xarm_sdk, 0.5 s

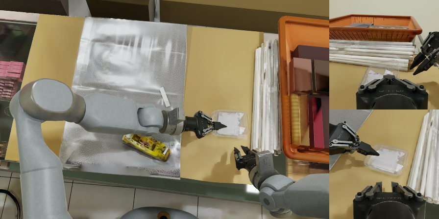R 371 -242 59, 58 19 -79, 31 -95 0, 22. L 440 -189 72, 15 -89 -42, -99 -16 0, 0. Camera 103 -9 1155, 33 3 -94, 10 -100 0
right.set_servo_cartesian([370.8, -241.6, 58.8, 179.8, -37.9, 18.2])
right.set_gripper_position(187)
left.set_servo_cartesian([439.6, -189.4, 71.8, -180.0, -65.0, -80.6])
left.set_gripper_position(0)

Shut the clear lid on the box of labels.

right.set_servo_cartesian([354.0, -256.3, 76.2, 180.0, -37.9, 21.0])
right.set_gripper_position(181)
left.set_servo_cartesian([433.5, -193.4, 45.7, -180.2, -65.0, -80.2])
